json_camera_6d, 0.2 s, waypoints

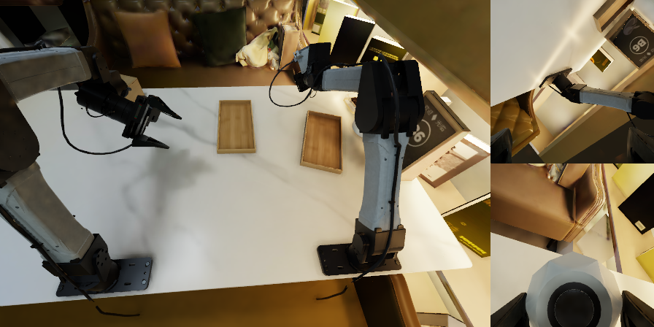R 249 -348 797, 13 -44 89, 87 -37 -31, 61. L -191 -81 504, 86 39 32, 46 -87 -18, 79. Camera 559, 2 -58 -82
{"right": {"position": [0.249, -0.348, 0.797], "rotation": [-0.470, -0.817, -0.335, 0.873, -0.374, -0.314], "gripper": 0.061}, "left": {"position": [-0.191, -0.081, 0.504], "rotation": [-0.207, -0.298, 0.932, 0.460, -0.870, -0.176], "gripper": 0.079}}

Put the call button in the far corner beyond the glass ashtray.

{"right": {"position": [0.294, -0.346, 0.808], "rotation": [-0.348, -0.895, -0.281, 0.895, -0.228, -0.383], "gripper": 0.048}, "left": {"position": [-0.190, -0.081, 0.504], "rotation": [-0.208, -0.297, 0.932, 0.459, -0.871, -0.175], "gripper": 0.079}}
